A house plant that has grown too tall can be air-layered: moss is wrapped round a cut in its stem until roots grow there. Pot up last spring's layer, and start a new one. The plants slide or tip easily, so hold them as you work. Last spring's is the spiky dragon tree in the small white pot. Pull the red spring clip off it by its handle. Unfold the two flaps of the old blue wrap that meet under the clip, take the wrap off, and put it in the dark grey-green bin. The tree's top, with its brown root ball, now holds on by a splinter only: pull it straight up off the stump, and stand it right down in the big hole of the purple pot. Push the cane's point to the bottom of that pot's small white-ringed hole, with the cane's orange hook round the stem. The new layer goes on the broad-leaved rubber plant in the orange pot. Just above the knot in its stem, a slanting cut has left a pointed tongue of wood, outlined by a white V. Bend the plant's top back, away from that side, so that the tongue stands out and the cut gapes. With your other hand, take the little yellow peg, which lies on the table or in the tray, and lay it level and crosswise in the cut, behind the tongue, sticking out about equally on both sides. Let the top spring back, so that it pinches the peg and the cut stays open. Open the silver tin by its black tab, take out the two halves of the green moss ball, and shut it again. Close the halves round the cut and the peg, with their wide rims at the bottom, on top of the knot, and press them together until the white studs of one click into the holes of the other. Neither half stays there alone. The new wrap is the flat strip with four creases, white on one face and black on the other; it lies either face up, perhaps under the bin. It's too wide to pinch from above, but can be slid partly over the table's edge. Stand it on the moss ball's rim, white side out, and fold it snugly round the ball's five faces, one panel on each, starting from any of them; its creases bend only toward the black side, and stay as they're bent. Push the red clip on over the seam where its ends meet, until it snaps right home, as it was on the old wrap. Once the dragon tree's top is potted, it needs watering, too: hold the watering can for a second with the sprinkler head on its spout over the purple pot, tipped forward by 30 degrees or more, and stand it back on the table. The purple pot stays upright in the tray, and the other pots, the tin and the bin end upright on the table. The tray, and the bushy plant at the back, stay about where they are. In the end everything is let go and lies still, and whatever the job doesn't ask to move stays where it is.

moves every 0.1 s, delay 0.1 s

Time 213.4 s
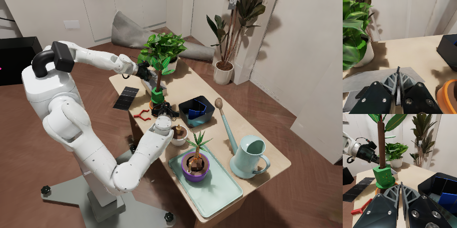C548 R492733478506527596599509492000e452699347 L473743546574561528535501406000e348686534

L485517492
L490517495
L489523495
L488530494
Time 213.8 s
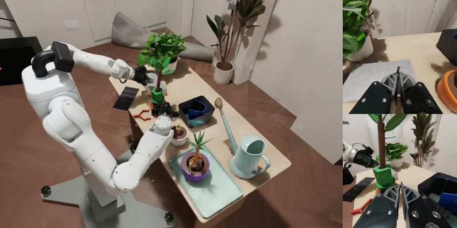C548 R492733478506527596599509492000e452699347 L468750544574561528535500406000e345687533

L493525496
L498516498
L498510499
L497500499
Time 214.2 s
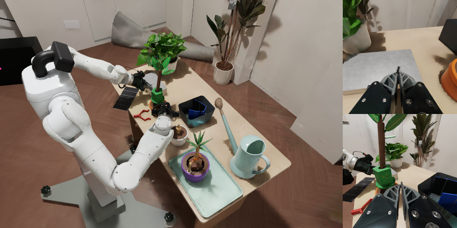C548 R492733478506527596599509492000e452699347 L465759543574561528535501406000e344689532

L494494497
L490485495499499499500
L488479493
L492481486495498495500
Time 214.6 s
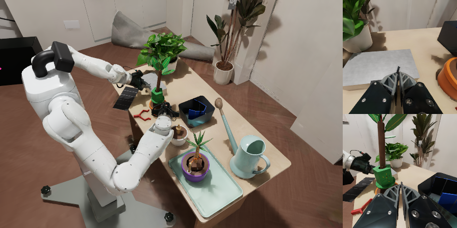C548 R492733478506527596599509492000e452699347 L462754541574562528536499407000e342686533

L496485480492498492500
L497493476489497491500
L500496475488496490500
L498500475487495489514
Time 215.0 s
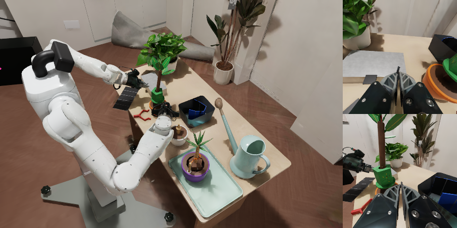C548 R492733478506527596599509492000e452699347 L461750532580555524539481410000e338684533

L497500476486495489506
L493503477487495490500
L492502479487495489500e489509491
L488504479486495490505e487508491
